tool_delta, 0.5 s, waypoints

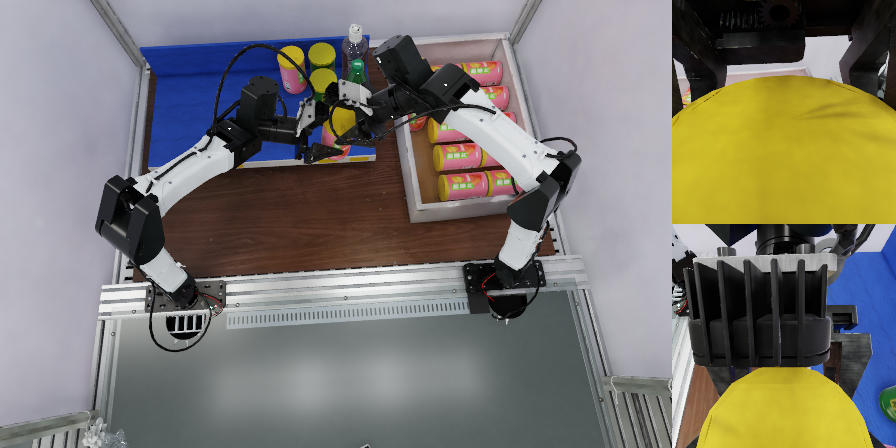R -2 726 459, -79 61 -1, -2 -1 100, 69. L -7 769 460, 96 28 1, 0 5 -100, 68. Camera 1031, -1 95 32, 100 1 0

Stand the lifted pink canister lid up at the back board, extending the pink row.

R501502490499500499522 L494497490501499498490
